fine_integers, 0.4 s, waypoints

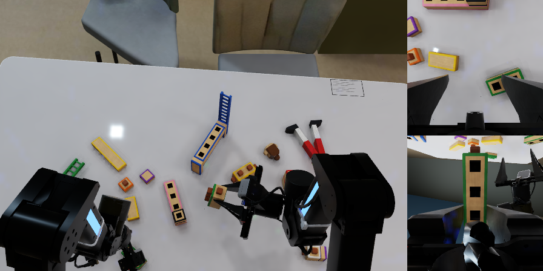R 341 -69 171, 31 94 -16, -95 30 -9, 31. L 288 153 59, 32 -14 -94, -90 -36 -25, 81. Camera 6 -11 1023, 50 -2 -86, -4 -100 1
34065,-6943,17081,-11247,14188,8423,3142,28773,15334,5862,-24765,17320,-5301,8091

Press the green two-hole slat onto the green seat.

34057,-6937,17077,-11249,14185,8419,0,23698,16024,6022,-29491,12679,-7803,8232
